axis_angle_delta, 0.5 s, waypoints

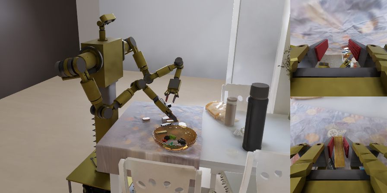R 533 -13 61, 61 27 -75, 42 -91 0, 23. L 412 310 64, -3 -77 -64, 100 -5 1, 52. Camera 939 -1744 871, -32 88 -34, 94 34 0

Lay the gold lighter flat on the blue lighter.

right position: -2.7 -7.6 -1.5; rotation: -0.06 0.04 -1.00 20.9; gripper: 1.8
left position: 0.0 0.0 0.0; gripper: 5.2
